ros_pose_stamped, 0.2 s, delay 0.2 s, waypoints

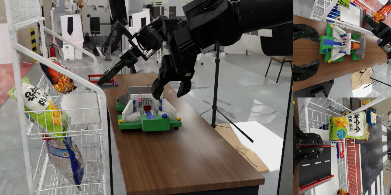R 626 -119 153, 76 -7 -65, -10 -100 -1, 5. L 438 152 162, -1 -65 -76, -100 1 0, 56. Camera 698 1046 438, -20 -94 -29, -98 21 0
right_pose: {position: {x: 0.6258, y: -0.1191, z: 0.1535}, orientation: {x: 0.906, y: -0.046, z: 0.420, w: 0.016}}
right_gripper: {position: 0.0051}
left_pose: {position: {x: 0.4381, y: 0.1515, z: 0.1617}, orientation: {x: 0.659, y: -0.669, z: 0.242, w: 0.245}}
left_gripper: {position: 0.0565}

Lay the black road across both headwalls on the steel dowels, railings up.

right_pose: {position: {x: 0.5709, y: -0.0870, z: 0.1707}, orientation: {x: 0.906, y: -0.043, z: 0.420, w: 0.021}}
right_gripper: {position: 0.0000}
left_pose: {position: {x: 0.4382, y: 0.1512, z: 0.1617}, orientation: {x: 0.659, y: -0.669, z: 0.241, w: 0.245}}
left_gripper: {position: 0.0561}
